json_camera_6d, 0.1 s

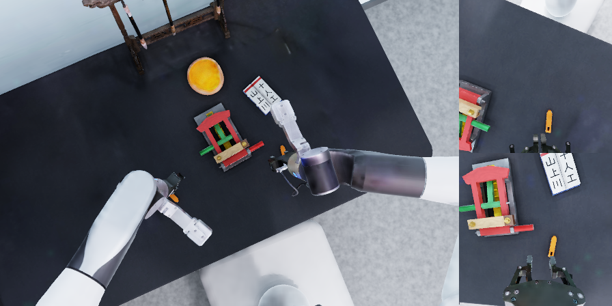R 129 12 1195, -20 -10 98, 93 -35 15, 31. L -145 91 1198, 14 4 99, -63 78 6, 4. Camera 1274, 0 -12 -99
{"right": {"position": [0.129, 0.012, 1.195], "rotation": [-0.324, -0.932, -0.165, 0.926, -0.348, 0.149], "gripper": 0.031}, "left": {"position": [-0.145, 0.091, 1.198], "rotation": [0.765, 0.630, -0.133, -0.629, 0.776, 0.055], "gripper": 0.004}}

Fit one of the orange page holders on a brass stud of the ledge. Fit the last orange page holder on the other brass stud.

{"right": {"position": [0.139, 0.019, 1.196], "rotation": [-0.298, -0.937, -0.182, 0.941, -0.321, 0.108], "gripper": 0.032}, "left": {"position": [-0.151, 0.088, 1.194], "rotation": [0.748, 0.655, -0.110, -0.657, 0.754, 0.018], "gripper": 0.003}}
